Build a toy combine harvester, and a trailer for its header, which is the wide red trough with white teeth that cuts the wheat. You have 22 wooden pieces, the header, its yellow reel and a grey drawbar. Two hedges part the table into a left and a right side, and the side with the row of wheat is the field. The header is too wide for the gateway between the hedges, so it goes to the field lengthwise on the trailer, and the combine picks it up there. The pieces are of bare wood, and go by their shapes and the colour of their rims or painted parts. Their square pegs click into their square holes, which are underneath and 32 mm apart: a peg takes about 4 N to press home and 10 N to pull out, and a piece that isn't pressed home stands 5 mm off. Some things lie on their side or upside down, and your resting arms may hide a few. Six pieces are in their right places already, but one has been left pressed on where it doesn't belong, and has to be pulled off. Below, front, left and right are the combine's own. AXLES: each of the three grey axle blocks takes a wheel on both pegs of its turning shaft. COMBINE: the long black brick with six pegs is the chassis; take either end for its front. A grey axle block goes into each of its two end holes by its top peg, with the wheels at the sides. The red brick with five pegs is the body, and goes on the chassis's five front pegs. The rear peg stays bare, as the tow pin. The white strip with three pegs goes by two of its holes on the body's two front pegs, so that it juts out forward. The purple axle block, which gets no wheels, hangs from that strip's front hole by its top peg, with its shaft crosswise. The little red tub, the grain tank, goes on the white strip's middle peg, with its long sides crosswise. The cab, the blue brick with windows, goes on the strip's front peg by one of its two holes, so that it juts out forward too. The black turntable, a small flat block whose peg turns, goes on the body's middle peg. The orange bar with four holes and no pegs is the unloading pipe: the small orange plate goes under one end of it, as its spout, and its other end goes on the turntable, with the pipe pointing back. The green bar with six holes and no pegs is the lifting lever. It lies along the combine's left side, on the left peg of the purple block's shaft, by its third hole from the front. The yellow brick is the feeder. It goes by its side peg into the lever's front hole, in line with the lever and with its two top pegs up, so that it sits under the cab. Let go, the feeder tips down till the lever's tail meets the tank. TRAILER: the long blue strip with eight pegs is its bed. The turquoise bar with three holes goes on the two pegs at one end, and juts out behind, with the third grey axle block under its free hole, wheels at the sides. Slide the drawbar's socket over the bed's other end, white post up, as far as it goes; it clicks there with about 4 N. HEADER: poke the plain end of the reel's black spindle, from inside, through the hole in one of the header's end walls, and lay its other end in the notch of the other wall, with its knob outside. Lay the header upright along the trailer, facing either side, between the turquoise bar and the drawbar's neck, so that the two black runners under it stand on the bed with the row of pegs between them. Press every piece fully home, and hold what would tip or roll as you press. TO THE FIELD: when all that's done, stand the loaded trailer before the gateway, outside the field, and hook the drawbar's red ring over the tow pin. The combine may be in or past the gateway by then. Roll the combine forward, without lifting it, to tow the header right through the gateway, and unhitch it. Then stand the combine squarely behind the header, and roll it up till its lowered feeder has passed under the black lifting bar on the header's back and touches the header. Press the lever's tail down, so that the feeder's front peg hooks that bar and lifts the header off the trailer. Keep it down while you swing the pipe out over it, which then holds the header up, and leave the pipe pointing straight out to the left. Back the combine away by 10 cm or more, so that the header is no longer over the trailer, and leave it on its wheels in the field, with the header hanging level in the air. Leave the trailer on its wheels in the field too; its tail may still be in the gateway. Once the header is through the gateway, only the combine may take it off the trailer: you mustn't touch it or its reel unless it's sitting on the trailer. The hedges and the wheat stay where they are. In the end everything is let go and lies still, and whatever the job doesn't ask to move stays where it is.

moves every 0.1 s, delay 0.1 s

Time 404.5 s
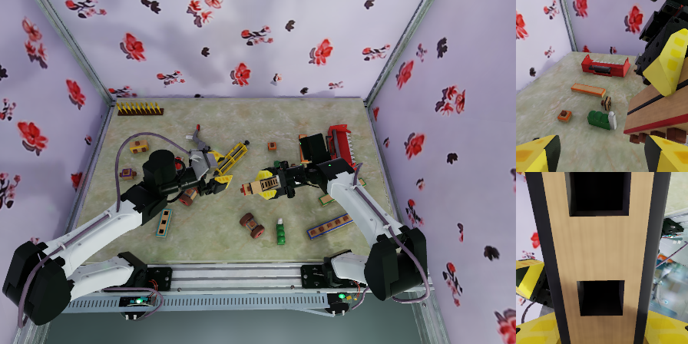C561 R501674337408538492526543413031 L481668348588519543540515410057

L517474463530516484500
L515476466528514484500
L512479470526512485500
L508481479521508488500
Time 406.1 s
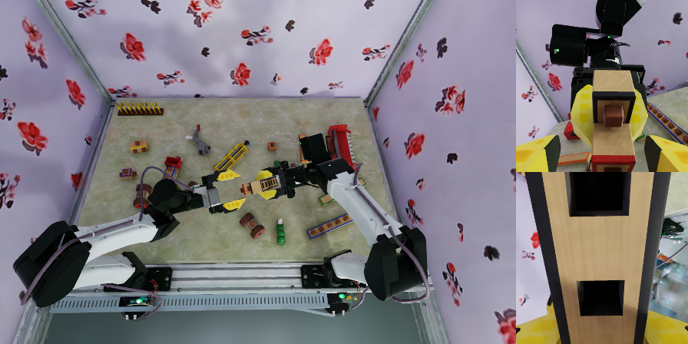C561 R501674337408538492526543413031 L491665331597488521524542413057

L501503496504501498500
L500503497504501498500
L500503497504501498500
L501503497504501498500
L500503497504500498500
L500503497503500498500
L500503497503501498500
L500503497503501498500
L500503497503501498500
L507505498503500498500
L513508500502500498500
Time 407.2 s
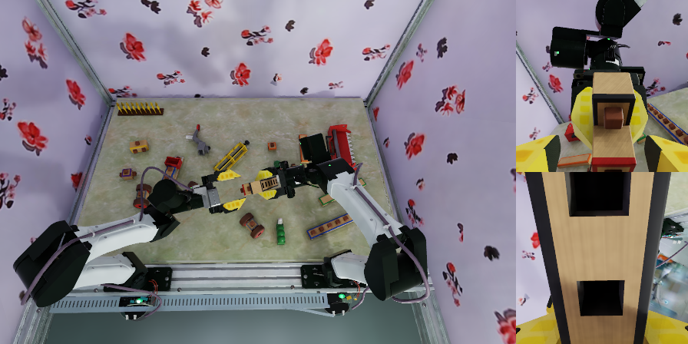C561 R501674337408538492526543413031 L492665331597487520524543413057

L511506500502499498500
L511499503503498496500
L510491505504497495500
L511490505504497495500
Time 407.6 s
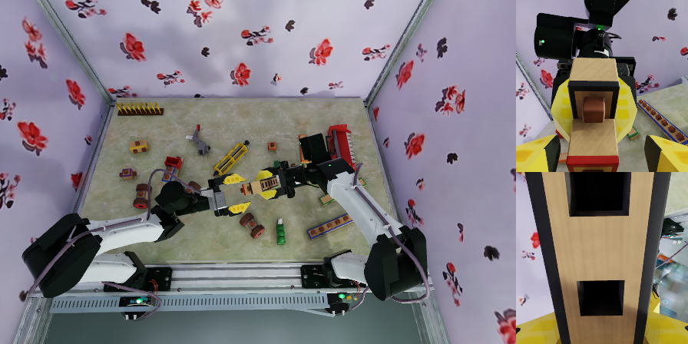C561 R501674337408538492526543413031 L495670330598490519522541411057

L511486506505497495500
L510483507506498494500
L511484507505498494500
L510486506505498495500
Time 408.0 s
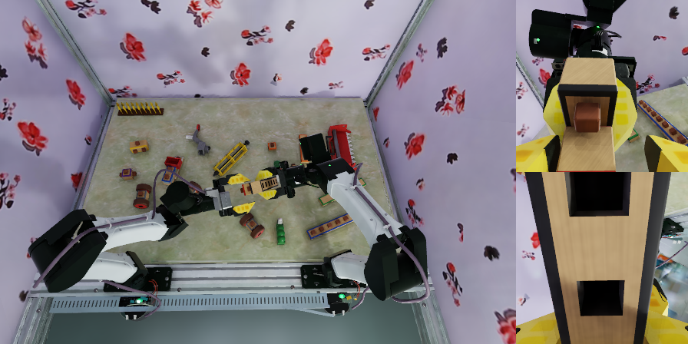C561 R501674337408538492526543413031 L498670331598490520522540411057

L510486505505498495500
L507486504505498495500
L505488505505498495500
L503489504505498495500
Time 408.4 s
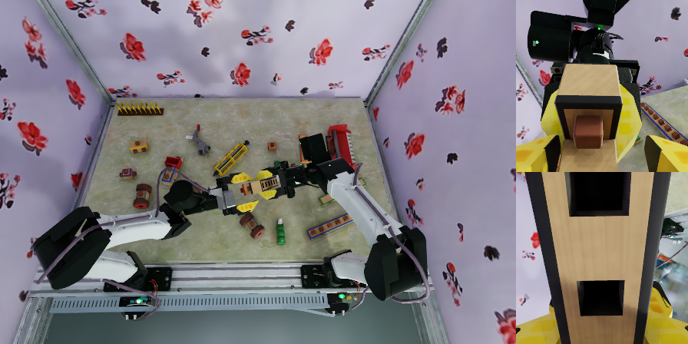C561 R501674337408538492526543413031 L500669331597490520523540411057

L503489504505498495500
L503487504505498495500
L503487503505499495500
L503487503505499495500
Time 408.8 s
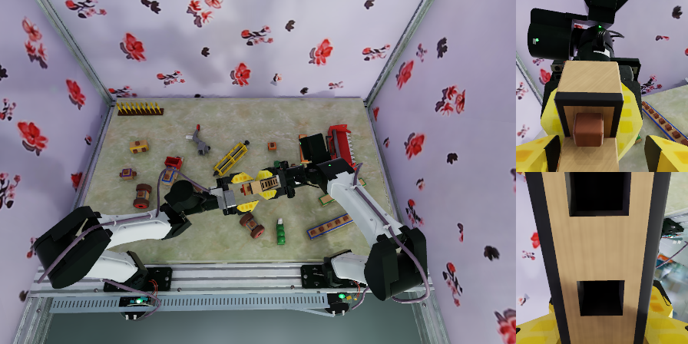C561 R501674337408538492526543413031 L500669332597490521523540411057

L503487503505499495500
L503487503505499495500
L503487503505499495500
L503487503505499495500
L502488502505499495500
L501491501504499496500
L500494500503499498500
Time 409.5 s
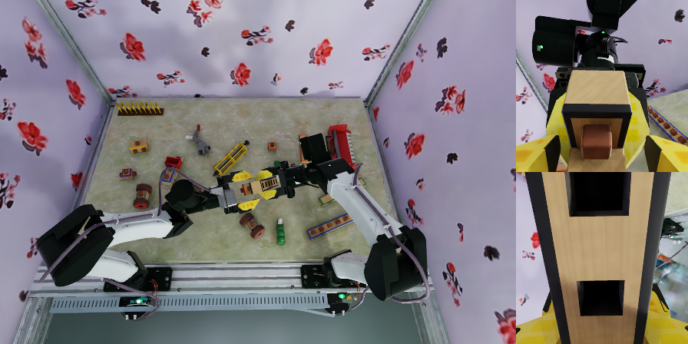C561 R501674337408538492526543413031 L501668332597487521524542413057

L500496500
L500497500
L500496500
L500497500
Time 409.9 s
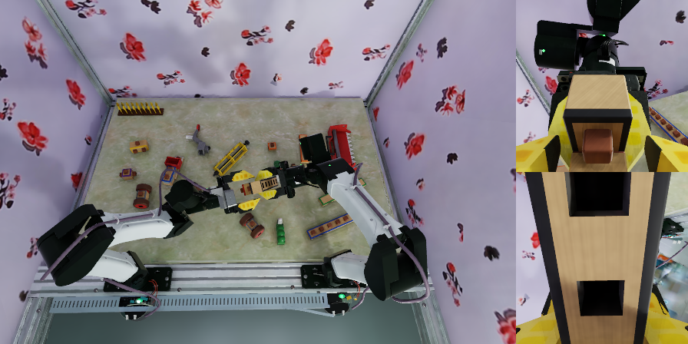C561 R501674337408538492526543413031 L501667332597486521525543413057

L500497500
L499497500
L499497500
L499497500
L499497500
L499497500
L499497500
L500497500500500499460
L499497500500500499460
L500497500500500499463
